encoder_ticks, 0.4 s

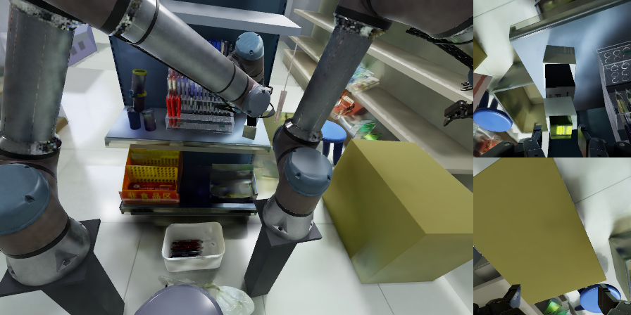R joints -14 -83 102 -122 -65 -63, 97 -925 252, 36 -31 -88, 61 79 -3, 87. L joints 18 -64 99 -158 -66 -36, 451 -310 183, 54 -36 -76, 49 87 -7, 45. Camera -339 5 566, 73 -25 -64, -23 -97 12
1889,1104,3207,656,1306,1331,87,2253,1314,3174,254,1294,1635,45

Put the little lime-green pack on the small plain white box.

1889,1104,3207,656,1306,1331,87,2146,1166,3301,301,1402,1568,88
